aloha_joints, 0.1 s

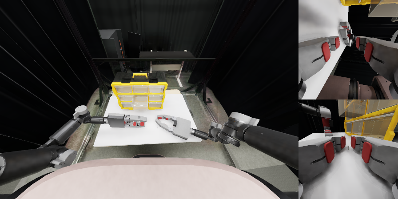R joints -46 90 28 28 -12 -99 35, 427 -71 26, 41 91 -5, 91 -41 0, 24. L joints -108 -84 106 -63 -94 76 8, 374 29 68, 2 -99 -15, 0 -15 99, 60. Torso joints 15. Base. Camera 78 -1 669, 66 -1 -75, -1 -100 0
[-1.884, -1.471, 1.843, -1.097, -1.647, 1.332, 0.137, 0.57, -0.801, 1.567, 0.496, 0.493, -0.210, -1.725, 0.608, 0.22, 0.015, 0.000, 0.000, 0.000]

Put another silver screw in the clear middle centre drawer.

[-1.884, -1.471, 1.843, -1.097, -1.647, 1.332, 0.137, 0.57, -0.805, 1.567, 0.494, 0.482, -0.208, -1.718, 0.608, 0.23, 0.015, 0.000, 0.000, 0.000]
